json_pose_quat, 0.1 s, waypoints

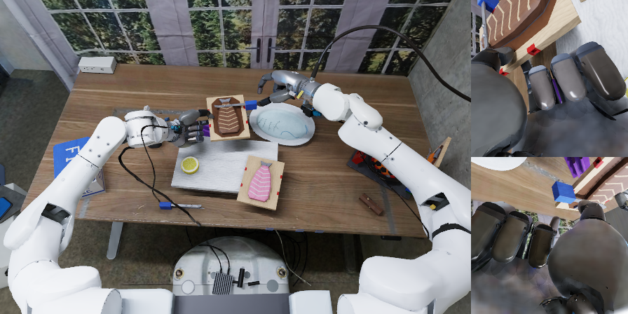R 629 -98 264, 4 55 -84, -99 13 4, 35, tips -58 -137 237, -56 -182 236, -25 -143 134, -4 -144 128, 9 -151 122. L 604 55 195, 27 -96 -9, -3 9 -100, 8, tips -76 150 218, -74 165 219, -40 140 131, -21 144 128, -4 149 121. Camera -2 -2 986, 50 -2 -86, -1 -100 1
{"right": {"position": [0.629, -0.098, 0.264], "rotation": [0.201, -0.629, 0.723, 0.203], "gripper": 0.035, "thumb": [-0.058, -0.137, 0.237], "index": [-0.056, -0.182, 0.236], "middle": [-0.025, -0.143, 0.134], "ring": [-0.004, -0.144, 0.128], "little": [0.009, -0.151, 0.122]}, "left": {"position": [0.604, 0.055, 0.195], "rotation": [0.089, -0.103, 0.732, -0.668], "gripper": 0.008, "thumb": [-0.076, 0.150, 0.218], "index": [-0.074, 0.165, 0.219], "middle": [-0.040, 0.140, 0.131], "ring": [-0.021, 0.144, 0.128], "little": [-0.004, 0.149, 0.121]}}

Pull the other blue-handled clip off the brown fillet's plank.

{"right": {"position": [0.634, -0.094, 0.257], "rotation": [0.195, -0.648, 0.713, 0.185], "gripper": 0.038, "thumb": [-0.057, -0.137, 0.237]}, "left": {"position": [0.604, 0.056, 0.194], "rotation": [0.087, -0.103, 0.731, -0.669], "gripper": 0.000, "thumb": [-0.076, 0.149, 0.218], "index": [-0.075, 0.165, 0.219]}}
